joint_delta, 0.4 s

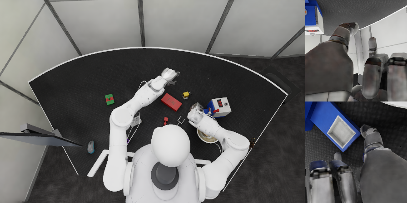R joints 74 -47 -8 85 -128 37 -31, 500 -309 27, 8 -66 -74, -99 -12 0, 65, tips -61 -58 199, -57 -137 199, -28 -79 95, -8 -80 88, 11 -86 81. L joints 98 -10 -17 48 -87 -13 -4, 667 -85 272, 36 -41 -84, 84 -25 48, 30, tips -49 79 191, -49 119 191, -26 85 90, -5 87 85, 13 92 75. Camera 33 53 1293, 40 2 -92, 6 -100 0

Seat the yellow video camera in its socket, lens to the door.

R509504514533520542478503t500500500i500500500m500500500 L500500500500500500500501t500501500i500499500l500500500
